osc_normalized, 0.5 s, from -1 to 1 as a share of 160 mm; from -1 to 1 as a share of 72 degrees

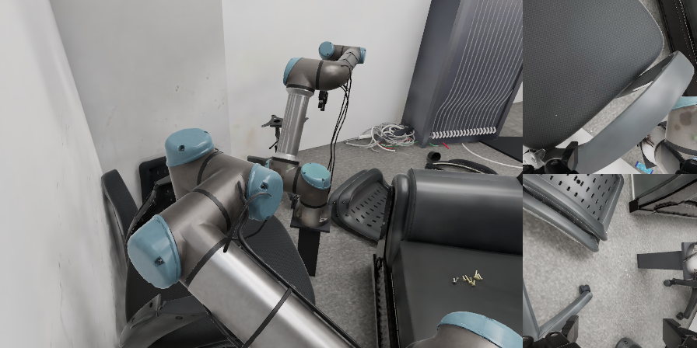R 25 -1040 551, 5 53 -85, 11 84 53, 88. L 164 242 740, -6 0 -100, -96 28 5, 88. Camera -29 683 1322, 17 -80 -57, -98 -21 0

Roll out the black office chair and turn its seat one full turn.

[0.000, 0.001, 0.002, 0.000, 0.000, 0.000, -1.00, -0.185, -0.136, -0.010, 0.075, 0.087, -0.416, -1.00]
